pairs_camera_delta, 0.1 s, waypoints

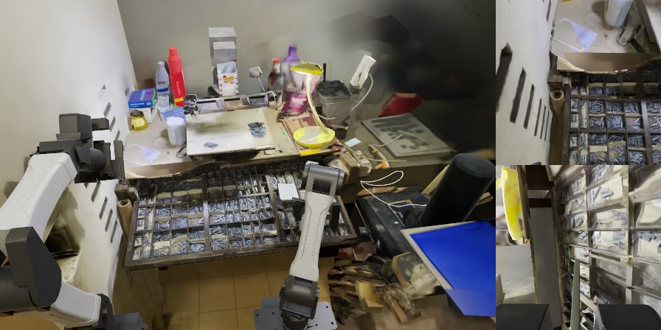R 172 132 1121, 6 -33 94, -2 94 33, 7. L -385 38 827, -9 6 99, 99 -10 10, 73. Camera 776, 0 -78 -63

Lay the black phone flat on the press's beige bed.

R: position x=-3 y=-10 z=-25 rotation rx=-0.5 ry=-0.2 rz=+0.3 grip=-7 | L: position x=+0 y=+0 z=+0 rotation rx=-0.1 ry=+0.0 rz=+0.0
